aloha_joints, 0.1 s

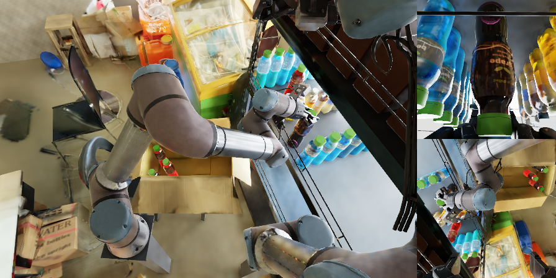R joints 103 -109 68 -77 -98 13, 334 -126 655, 50 -3 -86, 2 100 -2, 87. L joints 26 -56 94 -186 -95 6, 467 -386 227, 30 -80 -52, 94 33 3, 41. Camera -173 18 932, 57 1 -82, 6 -100 3
[0.456, -0.974, 1.639, -3.250, -1.652, 0.103, 0.47, 1.805, -1.906, 1.178, -1.342, -1.708, 0.218, 1.00]

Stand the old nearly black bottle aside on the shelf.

[0.455, -0.989, 1.684, -3.279, -1.650, 0.102, 0.01, 1.805, -1.906, 1.178, -1.342, -1.708, 0.218, 1.00]
